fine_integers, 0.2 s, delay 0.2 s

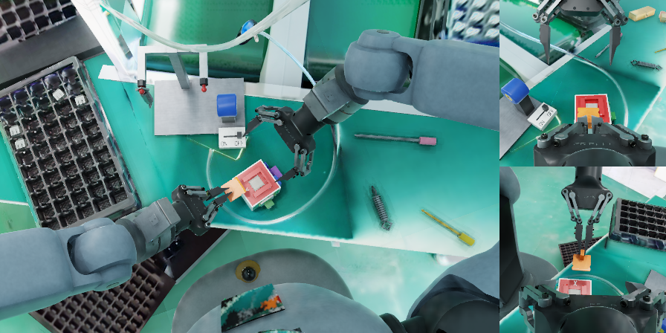R 328 -97 178, -13 66 -74, 96 27 7, 99. L 295 -21 144, 19 -68 -70, -97 -24 -3, 7. Camera 154 -17 1129, 17 -6 -98, -33 -94 0
32773,-9672,17761,-14955,-20353,-6539,9937,29493,-2076,14414,19969,-15781,8572,726

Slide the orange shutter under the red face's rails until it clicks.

31420,-10152,13859,-15734,-20952,-5338,10141,29070,-2410,11417,20596,-15926,7787,0
